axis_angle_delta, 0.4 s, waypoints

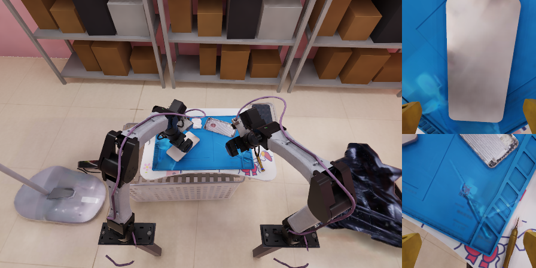R 330 -137 135, 37 21 -90, 49 -87 0, 94. L 377 136 66, 15 -9 -99, -60 -80 -2, 94. Camera -153 7 956, 54 2 -84, 2 -100 -2

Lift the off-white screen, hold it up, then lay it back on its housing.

right position: 0.4 1.2 -0.8; rotation: 0.10 -0.16 0.98 1.3
left position: 0.4 -1.3 -2.0; rotation: -0.09 0.39 -0.92 4.0
